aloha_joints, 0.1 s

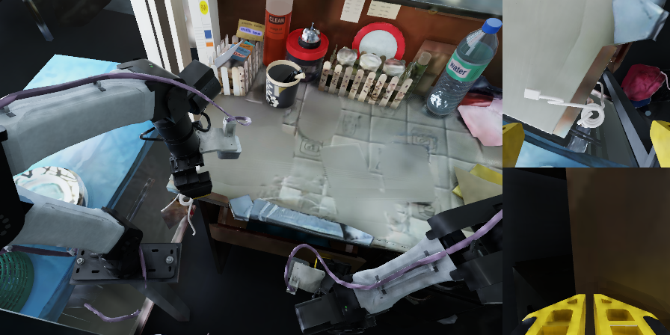R joints 104 143 76 -28 42 28, 20 -24 -122, 66 9 -74, 74 -24 63, 5. L joints -37 72 51 -62 6 41, 162 255 103, 3 -16 -99, -98 -20 0, 91. Camera -190 165 651, 54 -3 -84, -3 -100 2
[-0.647, 1.257, 0.887, -1.082, 0.111, 0.709, 0.97, 1.816, 2.503, 1.319, -0.486, 0.729, 0.487, 0.06]

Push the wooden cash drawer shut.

[-0.647, 1.257, 0.887, -1.082, 0.111, 0.709, 0.97, 1.740, 2.454, 1.227, -0.422, 0.820, 0.392, 0.05]
